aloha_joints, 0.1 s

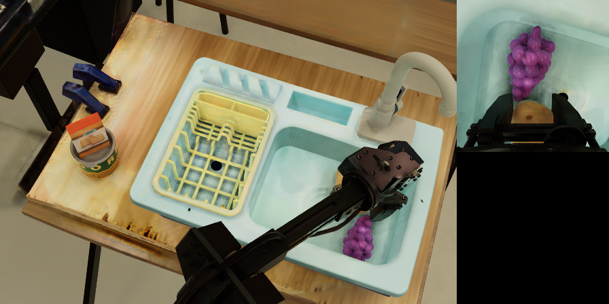R joints -30 37 -28 8 83 -49, 382 -197 23, -3 13 -99, -29 95 14, 43. Camera 20 -152 798, 43 18 -89, 38 -92 0
[-0.521, 0.649, -0.486, 0.138, 1.450, -0.859, 0.84]

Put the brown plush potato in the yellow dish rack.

[-0.519, 0.645, -0.488, 0.138, 1.452, -0.858, 0.00]
